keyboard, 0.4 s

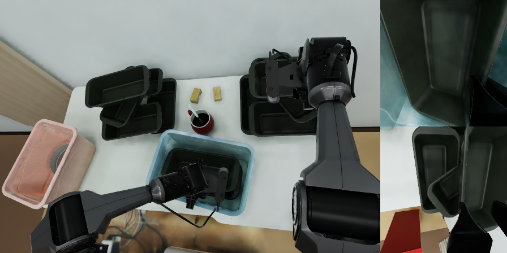R 138 584 326, 1 96 28, 4 -28 96, 37. L -180 752 108, -17 98 7, -22 3 -98, 7. Camera 880, -24 90 37, 97 26 0

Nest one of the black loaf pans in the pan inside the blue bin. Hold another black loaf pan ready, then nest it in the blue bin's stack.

L> a1 f1 w1 z31
